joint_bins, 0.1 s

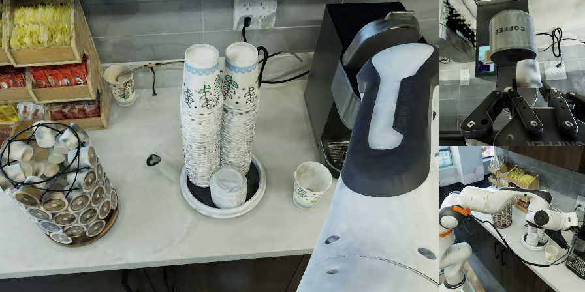R joints 84 -1 -113 -109 62 152 -72, 662 -311 375, 86 1 -51, 3 100 6, 44. Camera 147 -7 850, 60 3 -80, 4 -100 -1

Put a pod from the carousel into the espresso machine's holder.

142 121 118 134 116 130 136 10
